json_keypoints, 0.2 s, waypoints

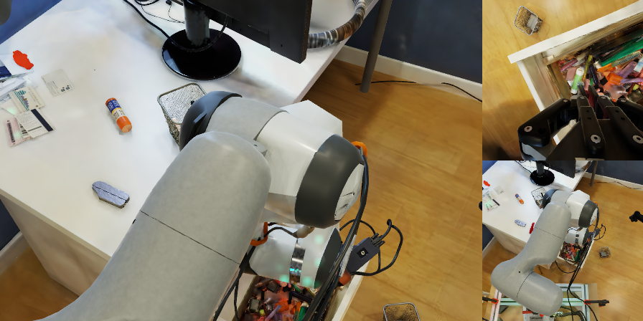R 480 -267 -207, 10 -12 -99, -68 72 -15, 10. Camera -94 -152 900, 62 6 -78, 10 -99 0
{"arm": {"points": [467.6, -253.4, -88.5, 489.9, -278.1, -204.8, 469.5, -256.5, -209.4]}}

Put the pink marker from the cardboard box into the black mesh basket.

{"arm": {"points": [466.1, -247.5, -14.5, 480.1, -269.3, -132.1, 467.0, -254.3, -134.7]}}
